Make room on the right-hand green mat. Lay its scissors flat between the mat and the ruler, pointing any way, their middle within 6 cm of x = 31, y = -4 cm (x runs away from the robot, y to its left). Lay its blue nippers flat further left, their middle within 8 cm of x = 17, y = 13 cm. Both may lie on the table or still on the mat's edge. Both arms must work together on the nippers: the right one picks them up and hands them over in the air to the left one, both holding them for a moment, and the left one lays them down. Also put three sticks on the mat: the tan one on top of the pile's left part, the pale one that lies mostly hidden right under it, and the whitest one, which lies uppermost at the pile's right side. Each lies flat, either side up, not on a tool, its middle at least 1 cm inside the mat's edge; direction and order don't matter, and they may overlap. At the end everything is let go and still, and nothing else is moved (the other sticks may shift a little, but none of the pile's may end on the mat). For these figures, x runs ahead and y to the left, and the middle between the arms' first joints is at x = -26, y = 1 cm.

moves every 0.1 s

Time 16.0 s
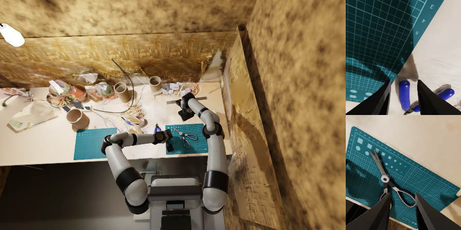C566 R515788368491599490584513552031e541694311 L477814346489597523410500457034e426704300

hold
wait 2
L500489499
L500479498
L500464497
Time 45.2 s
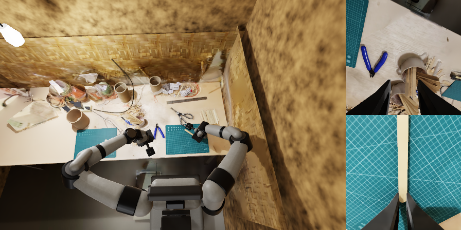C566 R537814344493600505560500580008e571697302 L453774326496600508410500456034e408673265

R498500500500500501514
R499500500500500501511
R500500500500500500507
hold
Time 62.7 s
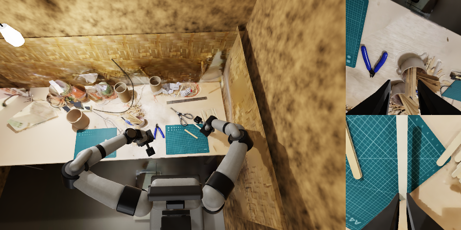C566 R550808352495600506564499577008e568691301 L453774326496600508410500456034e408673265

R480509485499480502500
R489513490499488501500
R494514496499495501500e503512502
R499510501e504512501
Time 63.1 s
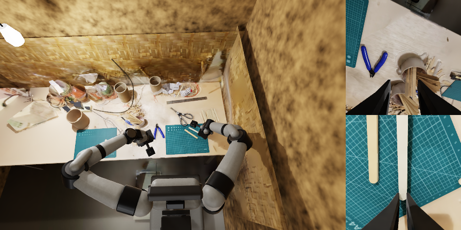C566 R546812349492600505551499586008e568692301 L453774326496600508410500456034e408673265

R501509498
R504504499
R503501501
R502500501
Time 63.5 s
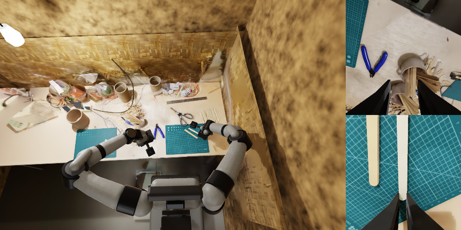C566 R546814348492600505552500586008e568694302 L453774326496600508410500456034e408673265

R502500501
R502500501
hold
hold
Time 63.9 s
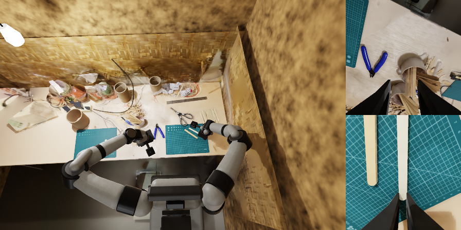C566 R546814349492600505552500585008e568694302 L453774326496600508410500456034e408673265

hold
hold
R500500500500500500514
R500500500500500500511
R500500500500500500506
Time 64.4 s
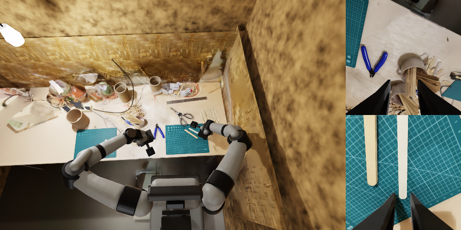C566 R546814349492600505552500585019e568693302 L453774326496600508410500456034e408673265

hold
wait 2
R500491500
R500483500
R500470506
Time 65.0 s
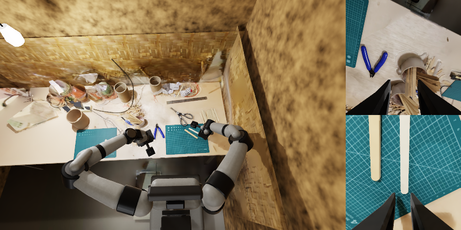C566 R547810348493600504552501586019e569691301 L453774326496600508410500456034e408673265

R501462512
R501464514
R498470513
R497480508
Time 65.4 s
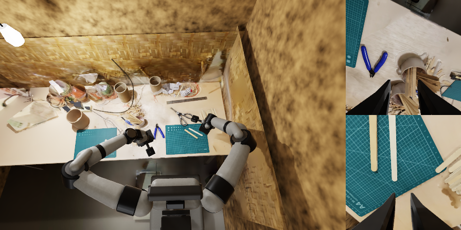C566 R547798353493600504552500586019e568684298 L453774326496600508410500456034e408673265

R498486505
R498493502
R498497500
R498499499
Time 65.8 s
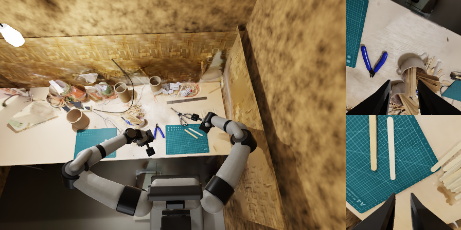C566 R547796354493600504552500586019e568682298 L453774326496600508410500456034e408673265

R498499499
hold
hold
hold
hold
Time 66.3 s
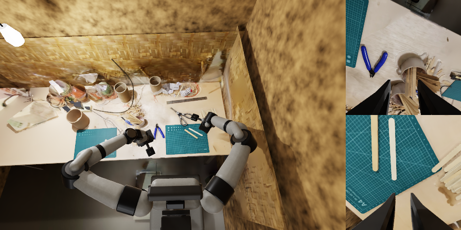C566 R547796354493600504552500585019e568682298 L453774326496600508410500456034e408673265

hold
hold
hold
hold
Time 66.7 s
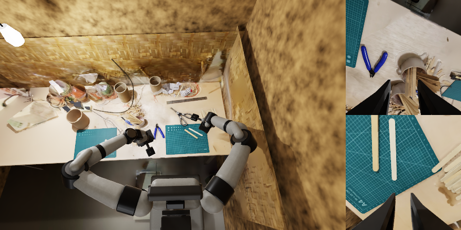C566 R547795354492600504552500585019e568682298 L453774326496600508410500456034e408673265

hold
hold
hold
hold
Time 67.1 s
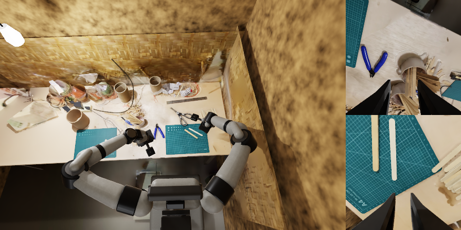C566 R547795354492600504552500585019e568682298 L453774326496600508410500456034e408673265

hold
hold
hold
hold
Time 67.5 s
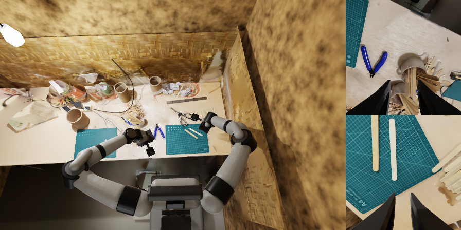C566 R547795354492600504552500585019e568682298 L453774326496600508410500456034e408673265

done
